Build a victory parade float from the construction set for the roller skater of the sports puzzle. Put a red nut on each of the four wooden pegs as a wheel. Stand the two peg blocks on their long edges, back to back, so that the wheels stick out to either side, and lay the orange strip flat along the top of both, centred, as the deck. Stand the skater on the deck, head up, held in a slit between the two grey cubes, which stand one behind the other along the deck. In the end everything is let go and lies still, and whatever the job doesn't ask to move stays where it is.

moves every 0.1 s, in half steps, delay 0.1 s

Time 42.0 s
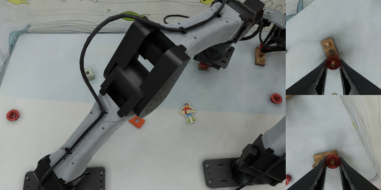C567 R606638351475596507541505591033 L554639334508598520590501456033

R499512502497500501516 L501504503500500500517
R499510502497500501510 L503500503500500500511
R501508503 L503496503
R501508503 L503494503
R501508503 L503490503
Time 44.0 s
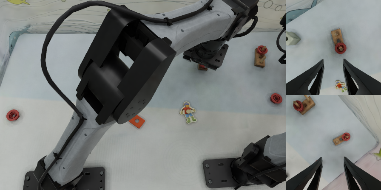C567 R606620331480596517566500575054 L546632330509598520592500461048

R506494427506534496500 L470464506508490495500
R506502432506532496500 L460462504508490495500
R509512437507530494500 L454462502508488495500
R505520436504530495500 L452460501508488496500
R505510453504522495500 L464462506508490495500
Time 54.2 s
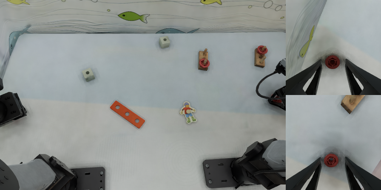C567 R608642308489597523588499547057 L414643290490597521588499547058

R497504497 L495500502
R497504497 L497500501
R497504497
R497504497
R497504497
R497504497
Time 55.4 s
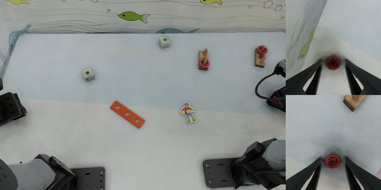C567 R608643307488597522588500547049 L413643290490597522588499547058

R502500501500498500485
R500500500500500500493
R500500500500500500493
R500500500500500500493
R499480504503500499490 L500498500514500507500
R496462505504500495490 L499498502528502517500
R497444531506502496490 L503496499529502515500
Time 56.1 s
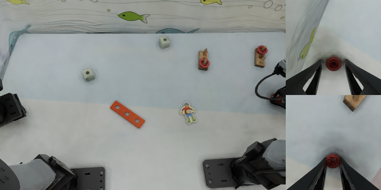C567 R608643307487597522588501547033 L413643290488596524588499547058

R500428562508506496490 L506496500524504511500
R510436566510508495490 L506498502515504506500
R512444577510512497490 L507496505508504501500
R504454581506514502490 L502496505
R503458584505514504490 L500496504
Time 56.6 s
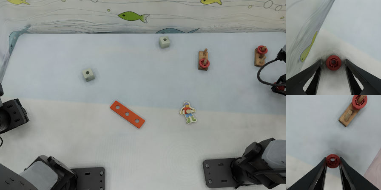C567 R605634315487596523589502545033 L413644290480590538588499547058

R501460588505516504490 L501496503
R500460592505518504490 L499496502
R498466574505514504490 L499496502
R500470564505514504490
R501472560505514504490
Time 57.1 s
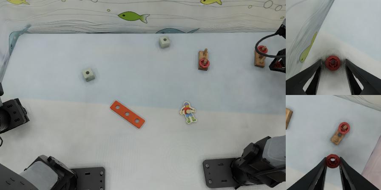C567 R605630330486596524592504538033 L413643290481590539589499546058

R501476549506510502490
R500476547506508502490
R500476547506508502490
R499478542506504502490
R498482540504504500490
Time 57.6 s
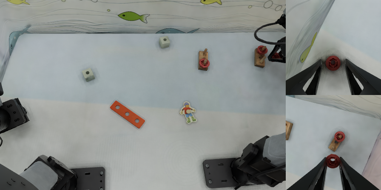C567 R605628336485596525594506533033 L413643290481590539589499546058

R499486538
R499488536
R500492528
R502496524503500493490
R502498522503498493490
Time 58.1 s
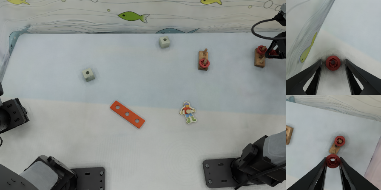C567 R604629340484595525595507532033 L413643290481590539589499546058

R504504518501498492490
R505504515501498492490
R504502512501498492490
R503500510500500494490
R502500507
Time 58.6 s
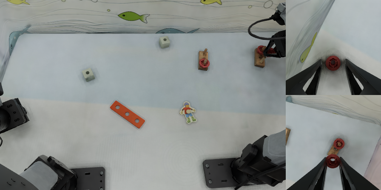C567 R604630342486596526594505533033 L413643290481590539589499546058

R502498505
R500498506
R500498506
R502498505
R502498505
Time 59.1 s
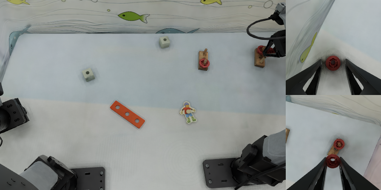C567 R604630342487596525594504533033 L413643290481590539589499546058

R502498505
R502496505
R503496503
R503496503
R502496505
R502496505 L499498502500500500467
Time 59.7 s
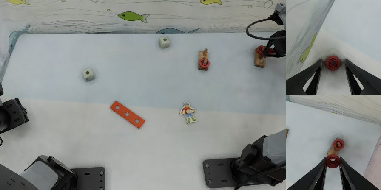C567 R604631342488596525595503532033 L413643290481590539589499546058

R502496505 L499498502500500500467
R501496503 L497498501500500500485
L497498501499500502493
L497498501499500502493
L497498501499500502493
R499502497499498497490 L499482502503500503490
R498506495 L503464503506500507490
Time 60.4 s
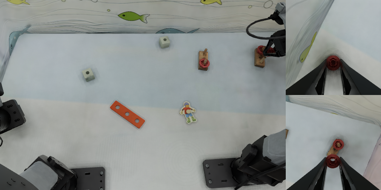C567 R604630342488596525595503532033 L413643290481590539589499546033

R496508492498498495490 L514452509506502507490
R493510489495498496490 L524452515505504504504
R493512485495498496490 L546460526502508501500
R494512483 L559466531500510500490
R494512483 L558472528500506500490
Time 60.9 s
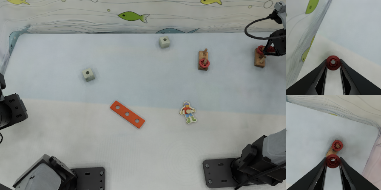C567 R604630344491596526594500533033 L420635292482589542592500540033

R491512479494500500490 L559476526500504500504
R491512479494500500490 L562480527500504500500
R491512479 L566480529500504500490
R493508485 L540486519
R495500492 L540488519500496500504
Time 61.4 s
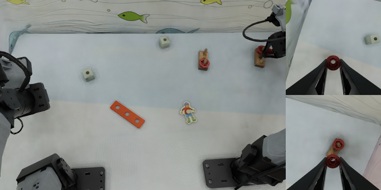C567 R604632342491597523594500533033 L435630299488589544596498528033

R497496497 L552490521498500499500
R498492499 L567488527500504500490
R500492500 L540492519
R500494500 L541494517498496499490
L551496523496500500504
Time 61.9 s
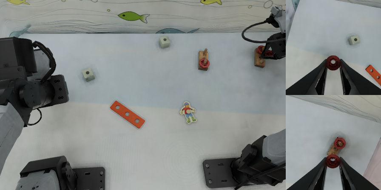C567 R603632341492597523594500534033 L447627303492589546598497521033

L568494530498504499500
L544496521497498501490
L542496520499498502490
L552496526499500502504
L567496531499506502500
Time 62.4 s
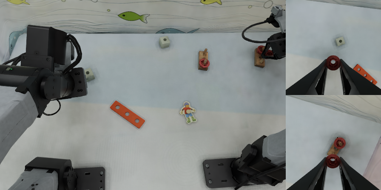C567 R603632341492597523594500533033 L459626308497589545599497514033

L544498525502500501490
L545496528502500501490
L555496531502502501504
L571494537502508501500
L548498526502502501490
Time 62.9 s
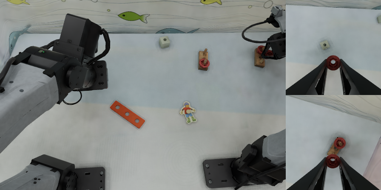C567 R603632341492597523594500533033 L472625313501590544600496506033

L548498526502502501490
L557498530501504503490
L576498537501508503504
L552500528
L550500527504504501490
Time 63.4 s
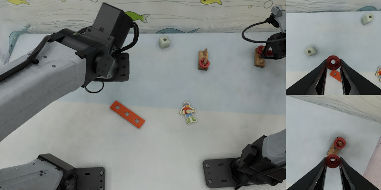C567 R603632341492597523594500533033 L486624318505590543600495498033

L557500530504506501490
L576500537502510501504
L552504526501506503500
L553504524502506501490
L562504527502510501490
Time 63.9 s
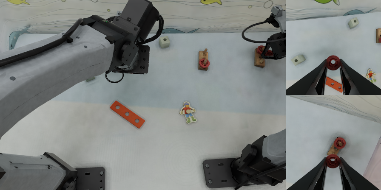C567 R603632341492597523594500533033 L497623323509590543599494491033

L579504534501512503504
L586506534499514502500
L584508531499514502490
L577510529499514502490
L578512525497514501504
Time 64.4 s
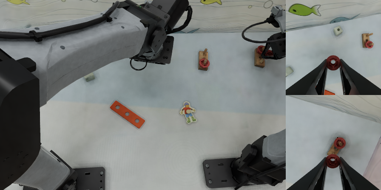C567 R603632341492597523594500533033 L513621331514589543598493482033

L581514524497516503500
L572514518497514503490
L572516518497516503490
L576518520495518502504
L560518516497514503500
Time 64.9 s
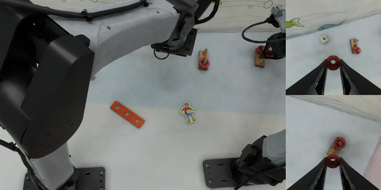C567 R603632341492597523594500533033 L528621337518589542596492474033

L562522512497514503490
L567520514497516503490
L578520520497518501504
L577526518497518503500
L562526510495516502490
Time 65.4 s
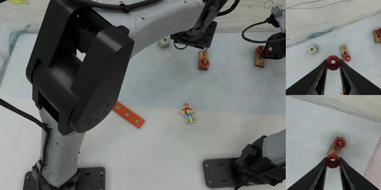C567 R603632341492597523594500533033 L541620343523589540593492465033

L549526506497512503490
L539526504497510503504
L539526504497510503500
L538528501496510505490
L538532501496510505490
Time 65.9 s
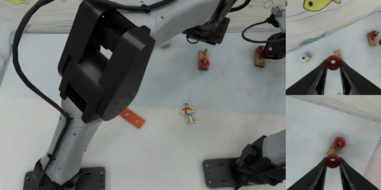C567 R603632341492597523594500533033 L549621346526589538591491460033

L536536501496510505504
L532540499498508506500
L523540496498506506490
L515540493497506507490
L512540492499504508504
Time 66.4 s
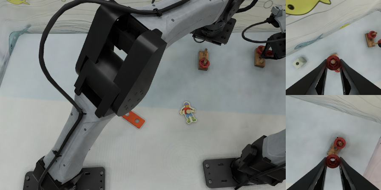C567 R603632341492597523594500533033 L554623347526589537590491457033

L511542493501504509500
L510546491501502509490
L509552493500502511490
L503552493500500511504
L498550493498500510500
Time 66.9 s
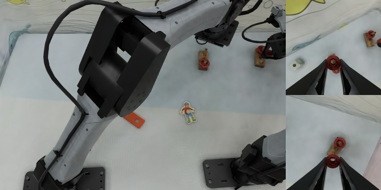C567 R603632341492597523594500533033 L556624347527589538589492456033

L496544494498500510490
L495546492498500510490
L495546492498500510504
L495546492498500512500
L496536492497500509490
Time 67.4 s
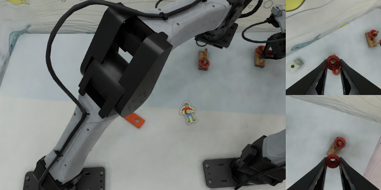C567 R603632341492597523594500533033 L556626347526589538589493456033

L498524495498500506490
L497512497499500504504
hold
L500500500500500500490
hold
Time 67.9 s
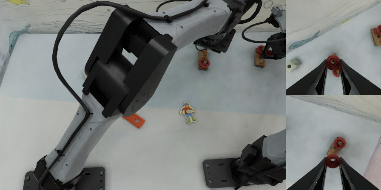C567 R603632341492597523594500533033 L556630346523590537590496456033

L501500498500502500504
R500502500 L501506498501500503500
R500504500 L499510497503500503490
R500508500497500501490 L499512497
R499510497 L499512497503498503504
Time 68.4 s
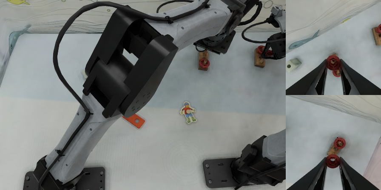C567 R603632341492597523594500533033 L556631346522590538590497456033

R499512497
R499514497495500502490 L501500503504498501490
R499518497495500502490
R499520497495500502490 L500500504502498501504
R499520497494500504490 L500502504
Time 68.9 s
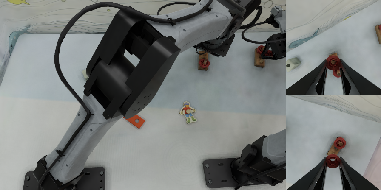C567 R603632341492597523594500533033 L556632345520590539590499456033

R499520497494500504490 L503500503501500498490
R499520497495500502490 L503498503
R499520497495500502490 L503496503501500498504
R499520497494500504490
R497518497494500504490 L502498501500500500490
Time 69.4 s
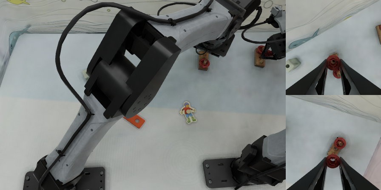C567 R603633341491597523594500533033 L556632345520590539590500456033

R499512497
L502498501501500498504
L502496501
L502496501501500498490
hold
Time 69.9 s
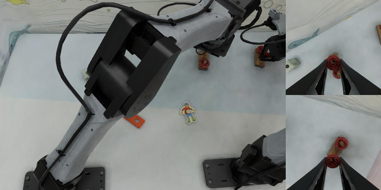C567 R603635341490597521594502533033 L556633345520590539590500456033

L500496500500500500504
hold
R500506500 L500496500500500500490
R499514502497500501490 L500496500
R501522503 L500496500500500500504
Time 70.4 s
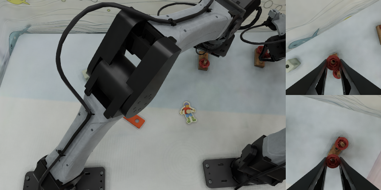C567 R603635340490597521594503533033 L556633345520590539590500456033

R501524503495500502490 L500496500
R503518503 L500496500500500500490
R502512505
R504504506503500499516 L502496501501500498504
R504500508503500499516 L501496503
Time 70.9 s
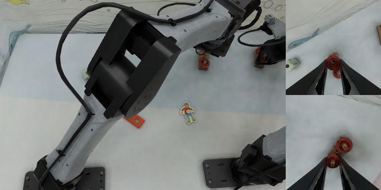C567 R602640340488598517594506533033 L556633345519590539590500456033

R502500505503500499510 L501496503501500498490
R502500505 L502496501
R504498506 L502496501501500498504
R502498505 L501496503
R501484503503500497500 L502500501500500500490
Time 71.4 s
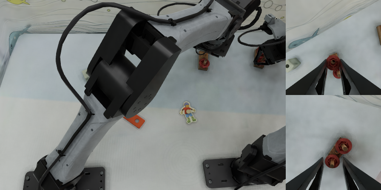C567 R603640340488598517594506533047 L556633345519590539590500456033

R502470501505500498500 L500504500
R502454501508500496500 L500504500500500500504
R503442503510500495500 L500506500
R505432508514500492500 L500508500500500500490
R506434513515500493500 L500508500
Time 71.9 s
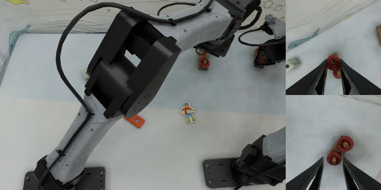C567 R602639339487598516594507533047 L556633345519590539590500456033

R508438514514500492500 L498510499497500501504
R508442514513500494500 L496512499
R508442514513500494500 L496512499497500503490
R507442515514500492500 L496514499
R507442515514500492500 L497514497497500503504
